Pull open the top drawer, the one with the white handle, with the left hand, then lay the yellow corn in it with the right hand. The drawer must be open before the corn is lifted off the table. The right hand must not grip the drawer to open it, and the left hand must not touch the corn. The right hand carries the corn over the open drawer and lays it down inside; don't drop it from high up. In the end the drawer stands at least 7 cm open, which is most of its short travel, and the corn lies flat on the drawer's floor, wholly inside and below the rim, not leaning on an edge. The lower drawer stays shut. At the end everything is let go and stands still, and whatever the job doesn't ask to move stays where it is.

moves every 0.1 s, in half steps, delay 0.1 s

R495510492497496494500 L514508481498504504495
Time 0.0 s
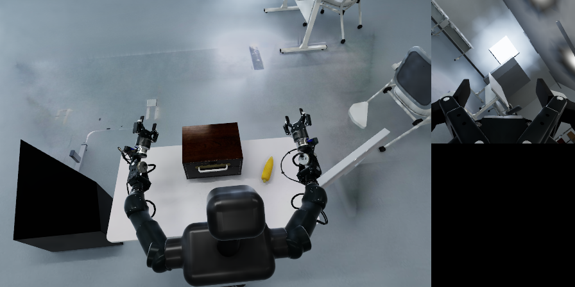C556 R593749469486475596561422489088e596752346 L404749462513478597451414487088e406750338

R491522485491492485500 L526518460495506506500
R492530479490490481500 L529528444493508507490
R492530477490490479500 L531532441491510509492
R490530477490488479500 L531530441491510509495
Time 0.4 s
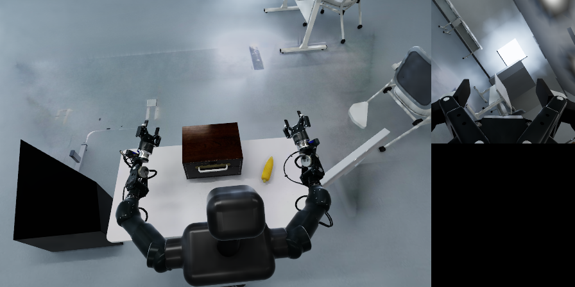C556 R591753466478483596554416497088e599751343 L410752454518481596453412492079e398750331

R492528477490488481500 L531530441493510509491
R492528477490490481500 L533530441493510509492
R492530477490490479500 L533532441491510509495
R492530475488488479494 L533530441493510509492
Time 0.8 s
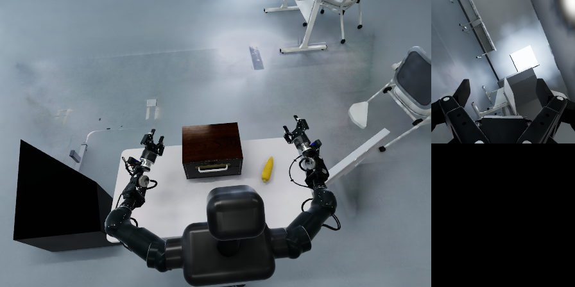C556 R588759462468494595541409508088e604749340 L418757442527487595458409500069e390749321

R492530475488488479494 L533532441493508509492
R490528477490490479500 L535532441491508509494
R490528477490490479500 L539534443491510509492
R490530477490488479500 L539534447493510509493
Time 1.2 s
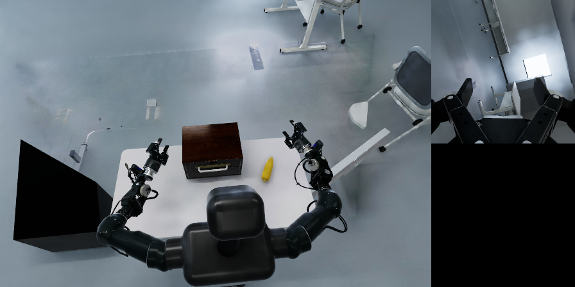C556 R586766457461507592526405518083e607747337 L426763431534494594464407507061e386746314

R492528477490488481500 L541536449493510509500
R490526479490488481500 L542538452491510509494
R488524477490488479500 L544540456491510509495
R488524477490488479500 L546542458493510509500
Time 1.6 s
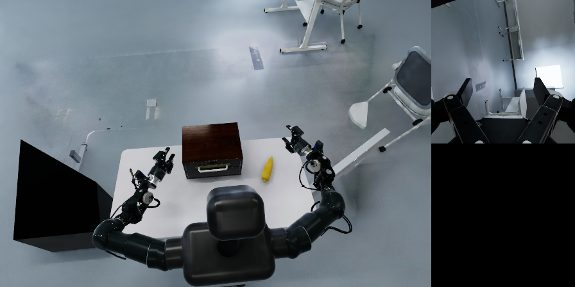C556 R584772452455520587510404528083e609744336 L435769421541501591471405514052e384745310

R490524479492488481494 L548544462493510509495
R488524479492488481494 L549546466491510507500
R488526479490490481500 L553546469491510507500
R488524479490488479500 L555550473493510507500
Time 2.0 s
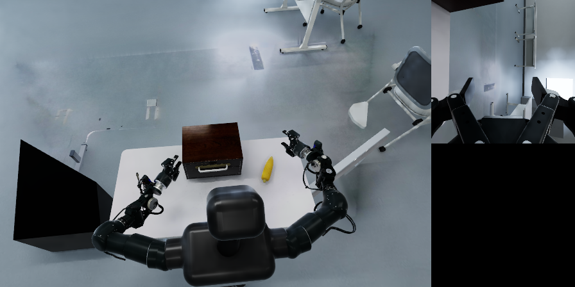C556 R581779447451533581494407535078e610742335 L444778414547508588479404520047e384746309

R490526479490488479500 L556550479493510507500
R488524479490488481500 L558552483492510505500
R486524479490488481500 L559550487493510505500
R488522479492488481500 L557550491495508506500
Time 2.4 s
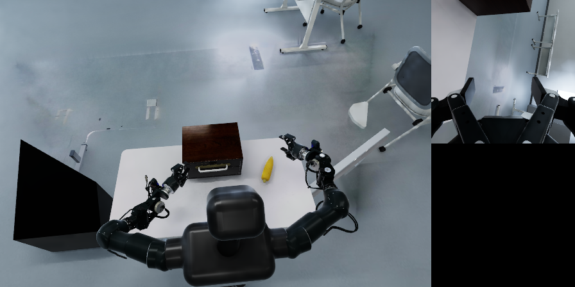C556 R579785443451547573478412542077e610739335 L455788410552515584485405526047e387750312

R488524479492488481500 L557550493493508505500
R489520483493492483495 L557548493493508505500
R491512487495494490495 L551542494495508506500
R495508492495494492500 L545536496495506506500
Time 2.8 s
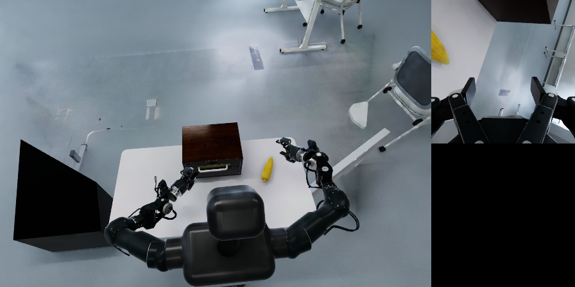C556 R577790438452558566464418545073e610738335 L467799408556521580492405531047e391756317

R497508494497496492500 L534528497496506504500
R496504498 L526518498
R496502498 L518516498500502502500
L518516498500502504500
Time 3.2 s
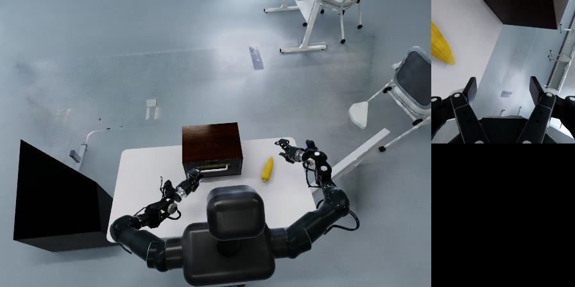C556 R576791438453560565460420545073e610737336 L472803408557524578495406532047e394759319

L516514497
L514512497498502502500
L512512497
L512510499498502502500
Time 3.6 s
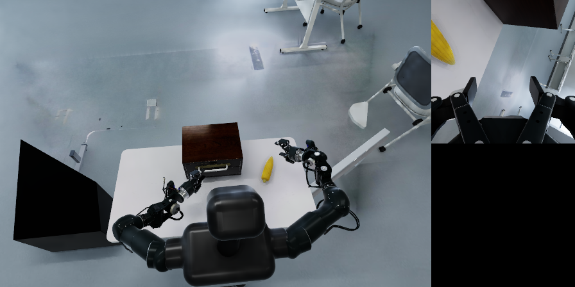C556 R576791438453560565460420545073e610737336 L475806407558525577496406534047e396760321

L512510499
L508508501
L504506498
L502502498
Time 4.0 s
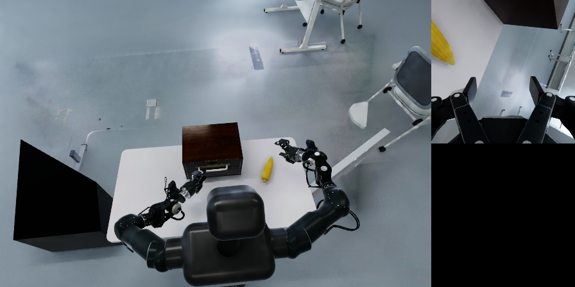C556 R576791438453560565460420545073e610737336 L476807407558526577497406534047e397761322

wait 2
L511506509
L518508520
L526508528
L527508531
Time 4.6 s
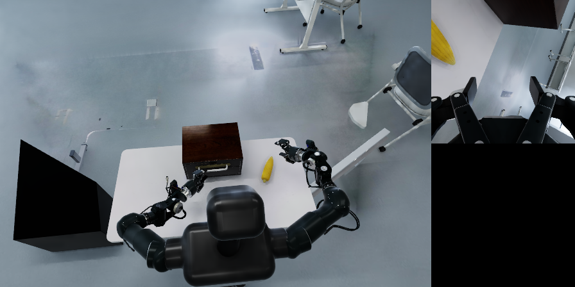C556 R576791437453560565460420545073e610737336 L478808410558526577497406534047e399763323

L528508529
L526506526
L517502516500502500460
L507498507500502500460
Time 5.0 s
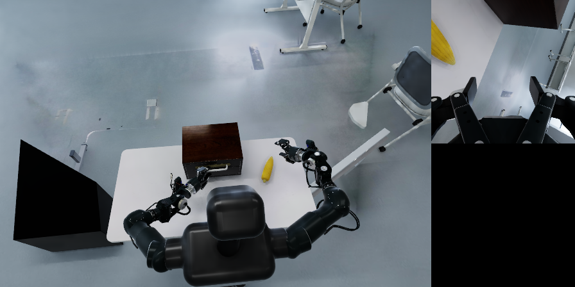C556 R576791437453560565460420545073e610737336 L483810415559526577497406534034e404765327

L502498504500500500466
L500506498498500500486
L500506498498500500487
L500506498498500500487
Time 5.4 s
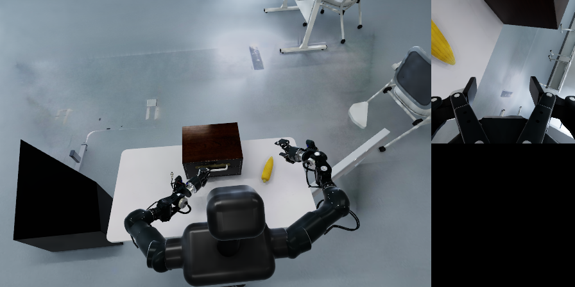C556 R576791437453560565460420545073e610737336 L483809416559525577497406533014e404765327

L500506498498500500487
L502506478
L504506458
L505506440
L506506436
L504506458
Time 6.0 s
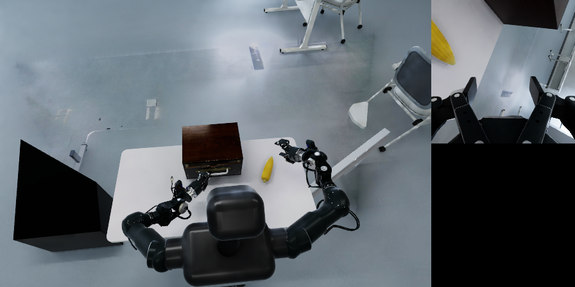C556 R576791437453560565460420545073e610737336 L484809408558525577497406533014e402765324

L503506464
L503506460
L503506460
L503506470
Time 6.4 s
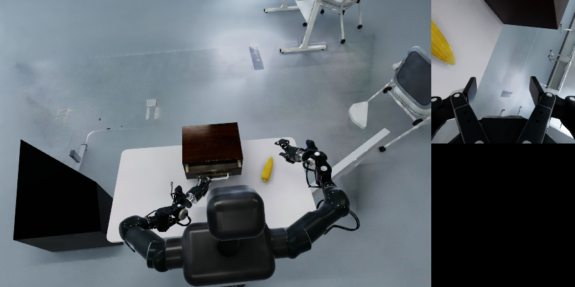C556 R576791437453560565460420545073e610737336 L484809400558525577497406533014e399765321

L502506474
L502506476
L502506478
L502506480
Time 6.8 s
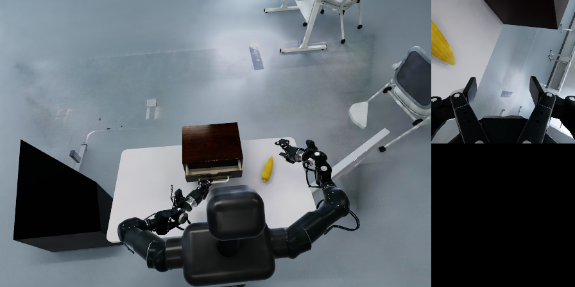C556 R576791437453560565460420545073e610737336 L485809397558525577497406533014e398766319

L502506480
L502506480
L501506484
L501506490
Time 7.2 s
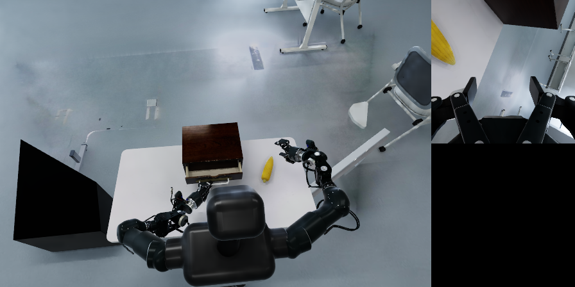C556 R576791437453560565460420545073e610737336 L485809394559525577497406533014e398766318

L501506494
L501506494
L501506494
L501506494
L501506494
L501506494
L501506494
L501506494
L501506494
L501506494
L501506494
L501506494
R497510492495494493500 L501506494498502502523
R491520483491490485500 L501506494498502502523
R486528479490486477500 L500504496500500500519
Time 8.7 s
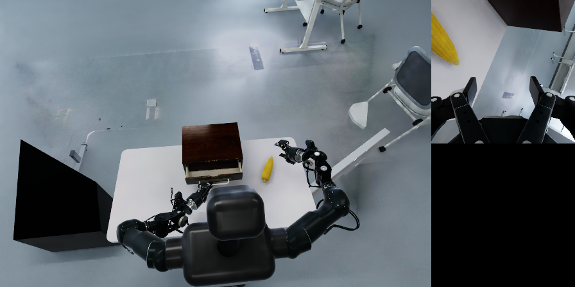C556 R576793436454564562456423546073e610737336 L485810393559526576497406534025e397766318

R478536472486484475500 L500496504
R477538470484482473500 L487492487
R475538470485480471500 L473486469
R476532474486482475500 L451484462
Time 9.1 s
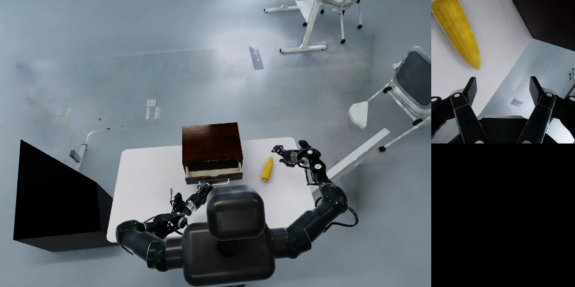C556 R574803429464580548434442548073e608735339 L483809390559525577497406534036e395764315

R476530478488484479500e482480525 L439486461
R481526482491488483500e484476523 L443486467
R481520486493488483500 L438488476500496502500
R481526482492486481500 L431486486500494502500
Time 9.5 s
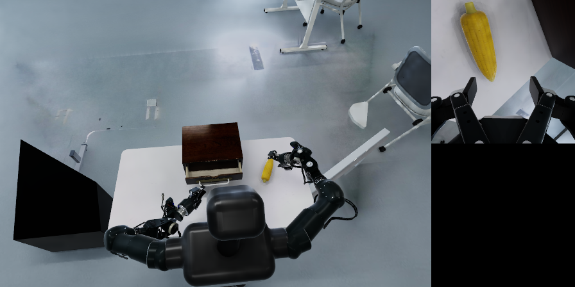C556 R571809424472588538423455546073e605733343 L472805383559525577497406534036e388757308

R482530480490486481500 L430488492500492502500
R480536478490488481500e473486528 L428486494500494500500e478464456
R480546476490488479500e467486529 L426486494500494500500e478462454
R477538482492486481500 L426492494500492502500
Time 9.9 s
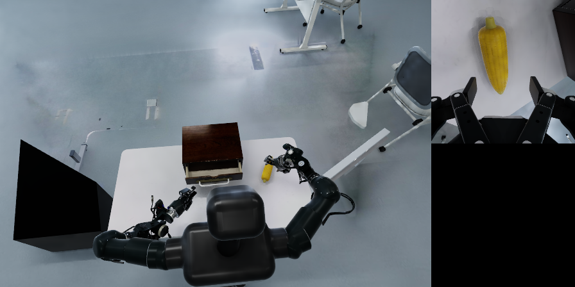C556 R569818419483594529414472542073e601733347 L459802381556525579495406534036e383749301

R479532484493488487500 L432492494500494502500
R487528487495492490500 L440490497500496502500
R493524489495496492500e476488518 L446490499500494502500
R493520491495496493500e474482520 L458492498
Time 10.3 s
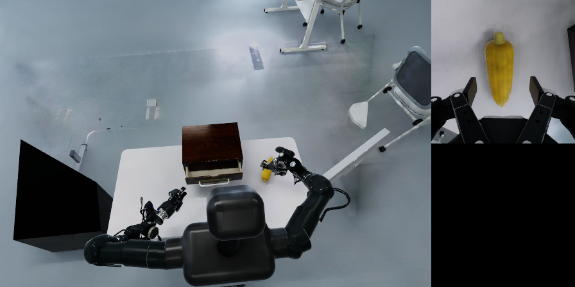C556 R567825415489597523410481538073e596732351 L447800380553526581494406534036e381742296

R492506503500496496500 L470494497e498490478
R492500505 L474494500e498494478
L476500496
Re485478509 L478500498500496502500
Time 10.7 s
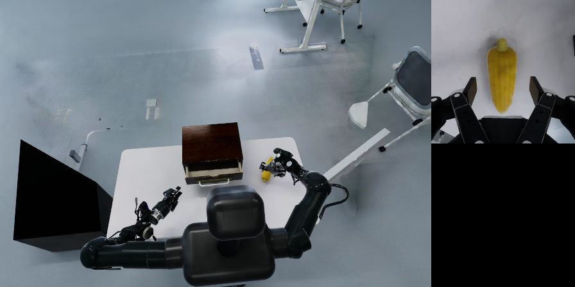C556 R566826415490597523409482537073e594731353 L443799380552526581494406534036e380740293

Re483474511 L482496500
R495490510 L484496501
R496496504 L484496499
R502502498 L484496501
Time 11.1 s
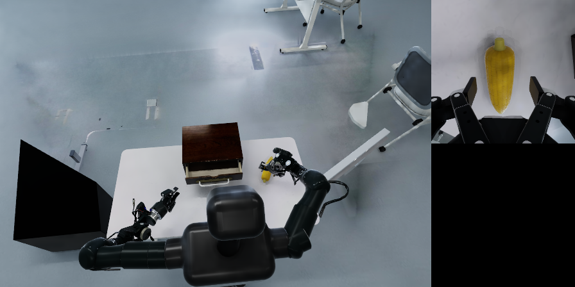C556 R566825416490597523409482536073e592728354 L440799380551526582494406534036e380738292

Re487482507 L488498501
Re487482507 L494498501e501504490
R497494506 Le501506490
hold
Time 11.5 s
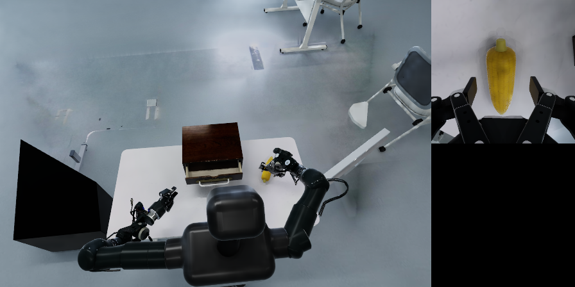C556 R566826415490597523409482536073e591727355 L438798380551526582495406533036e380737291

R502502498
hold
hold
hold
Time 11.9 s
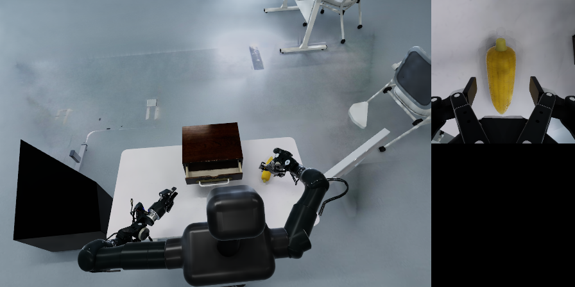C556 R566826415490597523409482537073e591726355 L438799379551526582494406534036e380738290

hold
hold
hold
R500524502
R497548506
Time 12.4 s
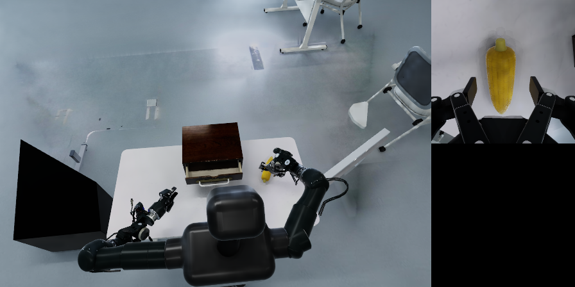C556 R566827416490597523409482536073e590728355 L438799380551526582494406534036e380738290

R500566504
R498570504
R500560500
R498546498
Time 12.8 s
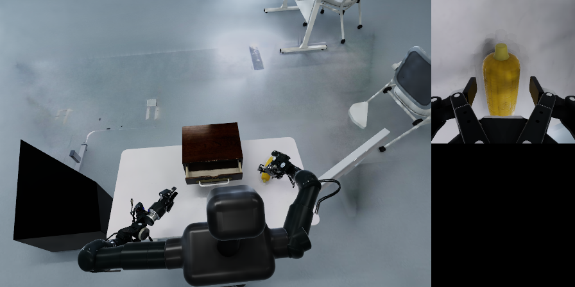C556 R565837418490597524409482537073e586734357 L438799380551526582494406534036e380738290

R500524498498500498460e481512506
R500510496498500498460e490502505
R500500502500498500460
R502498502500500500460
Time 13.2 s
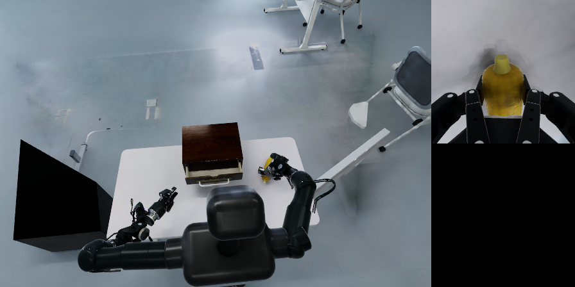C556 R565842417491597522408483536049e583738358 L438799380551526582494406534036e380738290

R504500502500500500460
R502500500500500500460
R498474498502508504490
R492446495503514508490
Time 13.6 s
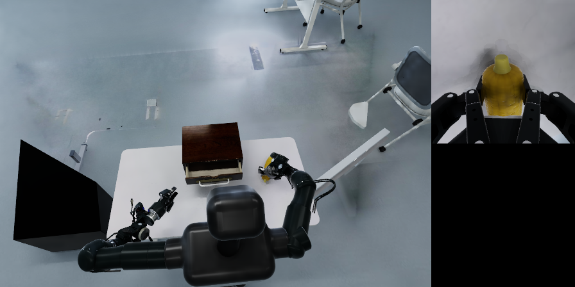C556 R564840417490597522409482538049e585735357 L438799380551526582494406534036e380738290

R490408499505522512490
R486388499507526517490
R478382498508530521490
R470386495508532521490e535422467
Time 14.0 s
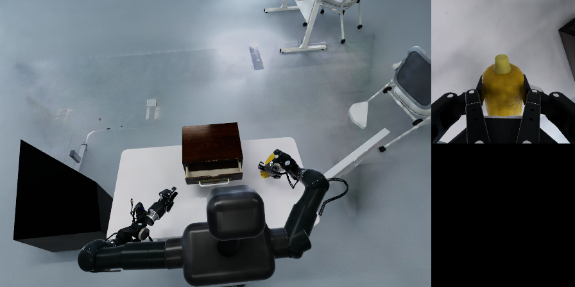C556 R560821415483594528421470553049e593723353 L438799380551526582494406534036e380738290

R461392493508532521490e521426470
R452392496510530521490
R449398491508530521490
R449402489506530521490
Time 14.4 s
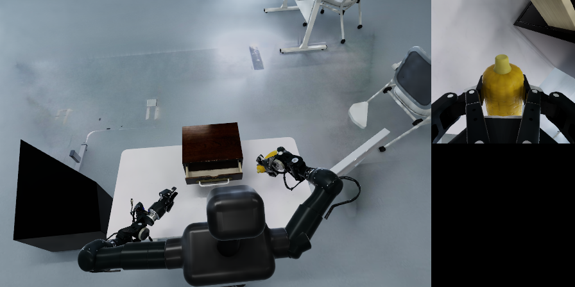C556 R552803413478591536438458567049e597713348 L438799380551526582494406534036e380738290

R457420492507524517490e500454480
R466436495507518513490e493456483
R482460502505508507490
R492482503
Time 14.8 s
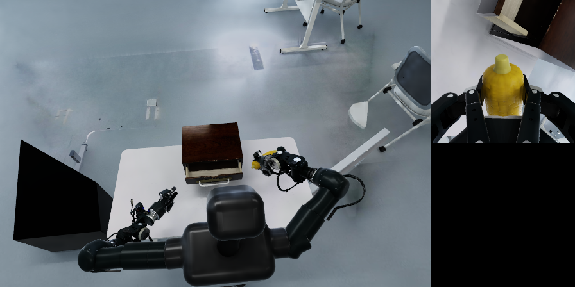C556 R544789411475587543455450574049e598705344 L438799380551526582494406534036e380738290

hold
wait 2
R476488494498504504490
R453480488495508506490
R433476482493508507490
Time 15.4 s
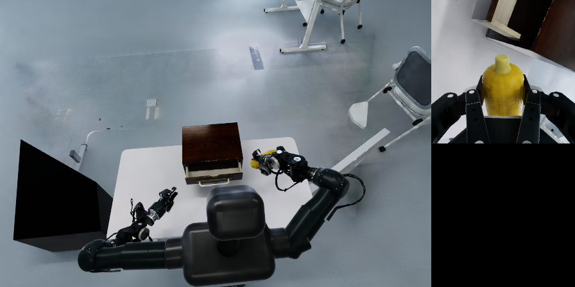C556 R541787411474586543459450576049e597704344 L438799380551526582494406534036e380738290

R431476480491508507490e459472514
R429476480491508507490e455466514
R455480492
R454484494500502504490
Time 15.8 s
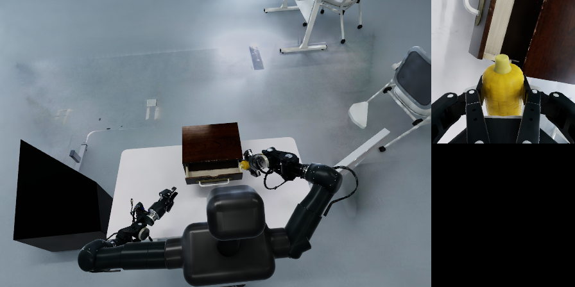C556 R527782407472588539466453581049e589699347 L438799380551526582494406534036e380738290

R441484491495508508490
R427482488493508509490e449476514
R455490492495504506490e457472504
R452490498500502502490
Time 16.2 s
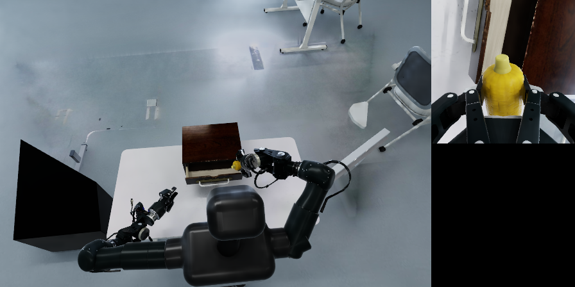C556 R518780404469588537474455585049e583697349 L438799380551526582494406534036e380738290

R436492496495506506490
R422494493493506507490
R454502496496504504490e455486506
R454506498498504504490e449486506
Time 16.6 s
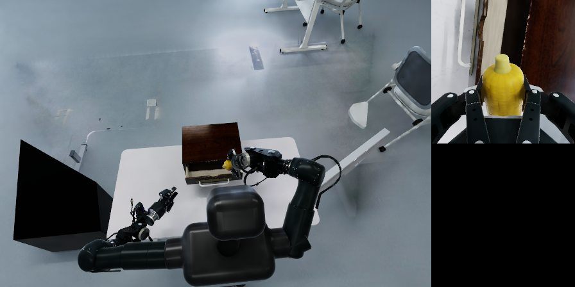C556 R506779403467588535480457588049e575696352 L438799380551526582494406534036e380738290

R438502503498506504490
R422504499495506506490
R450508498
R454512498496502502490e449498504
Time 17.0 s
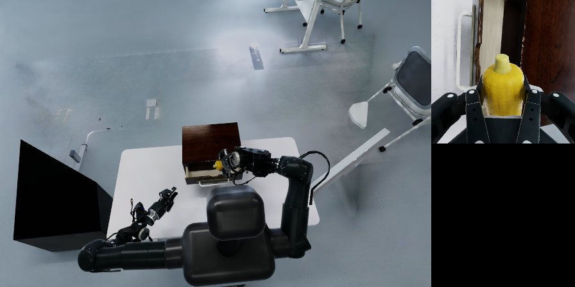C556 R494779403466587535485459590049e563696354 L438799380551526582494406534036e380738290

R440512503496506504490e436502502
R421508503497506506490
R452508500
R461526505498502502490
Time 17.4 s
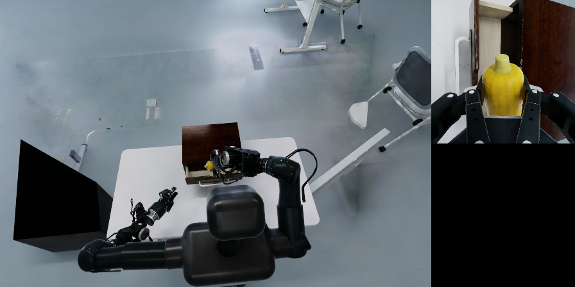C556 R483780404464587533491461592049e554697355 L438799380551526582494406534036e380738290

R453538512496504504490e447530509
R457538506e451526506
R477540510
R491544513
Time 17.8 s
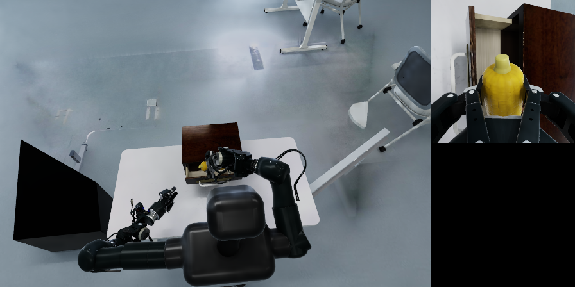C556 R476786406463587533493462592049e547702356 L438799380551526582494406534036e380738290

R497544512
R497524506
R497520506
R497520508
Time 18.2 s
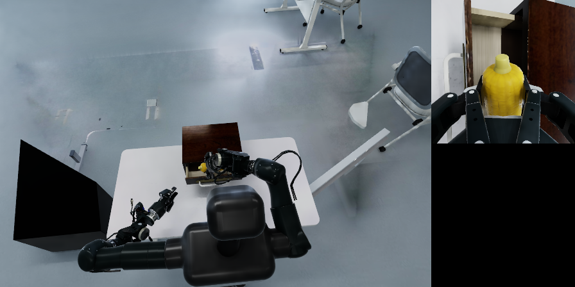C556 R475793409463587532493463592048e544707358 L438799380551526582494406534036e380738290

R499524506
R498516504
R498514504
R498514504
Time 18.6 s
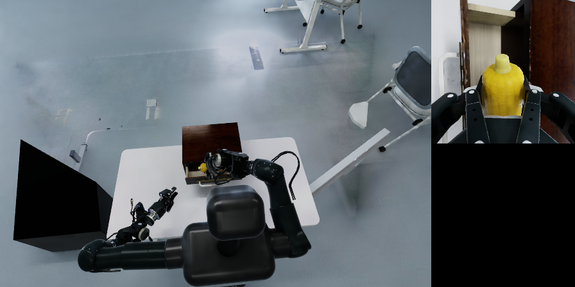C556 R475796410463587532493463593048e543709358 L438799380551526582494406534036e380738290

R500516504
R499516506
R500514504
R498508500
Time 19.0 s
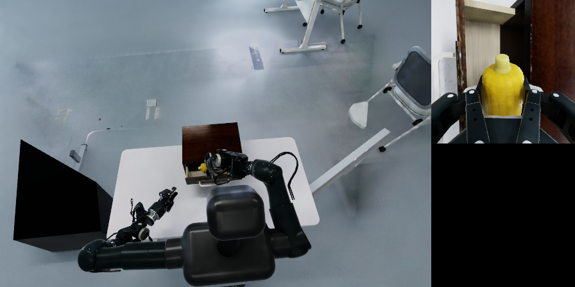C556 R475799411463587532493463592048e543711359 L438799380551526582494406534036e380738290

hold
hold
hold
R500502500500500500514
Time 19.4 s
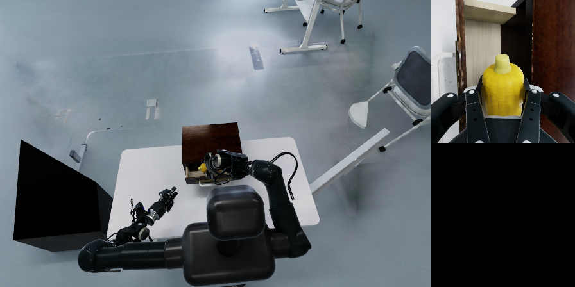C556 R475799411463587532493463592048e542712359 L438799380551526582494406534036e380738290

R500502500500500500507
R500500500500500500505
R500498504
R500498504
